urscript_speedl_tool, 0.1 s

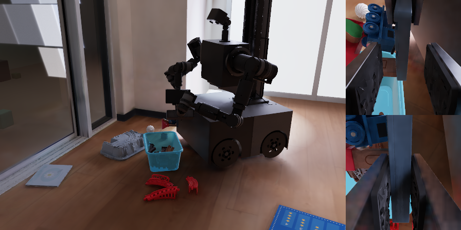R 30 664 1834, -1 99 -16, 100 2 3, 11. L 34 671 1776, -6 51 86, 100 0 7, 27. Camera 950, 0 34 94, 100 0 0

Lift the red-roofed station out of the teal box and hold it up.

speedl(in_tool([0.000, 0.000, 0.000, 0.00, 0.00, 0.00]), a=5) # right
rq_move(255) # right
speedl(in_tool([-0.003, 0.007, 0.004, 0.00, 0.00, 0.00]), a=5) # left
rq_move(172) # left
